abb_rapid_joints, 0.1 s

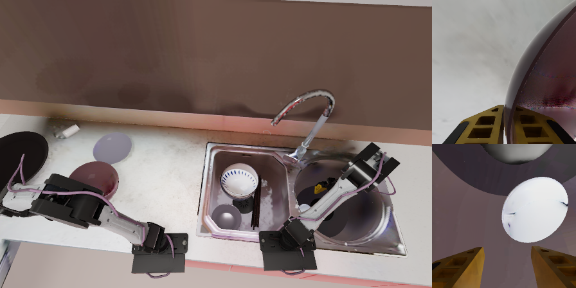R joints -53 136 79 -63 -12 22, 190 -430 141, -12 52 -84, -98 -20 2, 44. L joints 79 113 85 -68 25 31, 138 553 291, 40 -18 -90, 66 -62 42, 5. Camera -169 27 1145, 54 -1 -84, -2 -100 -1
T_ROB_R: MoveAbsJ [-53.4,136.0,79.0,-63.5,-12.0,21.8], vmax, fine, tool0;
T_ROB_R: g_MoveTo 44.1;
T_ROB_L: MoveAbsJ [78.6,113.0,85.2,-67.9,25.1,30.8], vmax, fine, tool0;
T_ROB_L: g_MoveTo 5.4;

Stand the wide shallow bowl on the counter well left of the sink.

T_ROB_R: MoveAbsJ [-53.4,136.1,79.1,-63.5,-12.0,21.8], vmax, fine, tool0;
T_ROB_R: g_MoveTo 44.8;
T_ROB_L: MoveAbsJ [80.1,118.1,86.2,-72.8,24.7,31.3], vmax, fine, tool0;
T_ROB_L: g_MoveTo 0.0;
